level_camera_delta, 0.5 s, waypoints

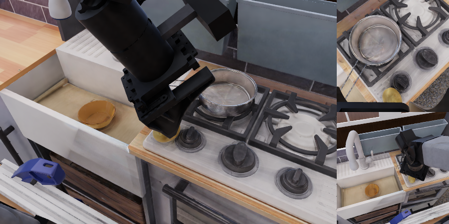R -17 304 294, 48 87 16, 32 0 -95, 56. Camera 351, -2 70 71, 100 3 0

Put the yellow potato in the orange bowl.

R502527500498499501501
